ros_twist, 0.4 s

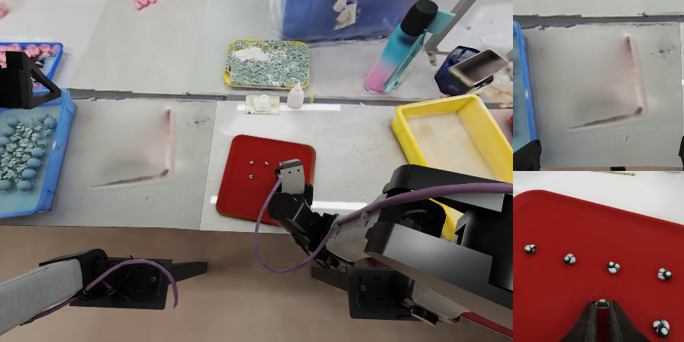R 252 -57 15, 83 23 -50, 26 -97 -1, 8. L 273 361 315, 47 3 -88, 1 -100 -2, 90. Camera 54 -5 577, 36 3 -93, 3 -100 -1

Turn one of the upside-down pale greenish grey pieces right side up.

right_twist: {linear: {x: 0.000, y: 0.000, z: 0.000}, angular: {x: -0.01, y: -0.02, z: 0.00}}
right_gripper: {position: 0.032}
left_twist: {linear: {x: 0.000, y: 0.000, z: 0.000}, angular: {x: 0.00, y: 0.00, z: 0.00}}
left_gripper: {position: 0.090}
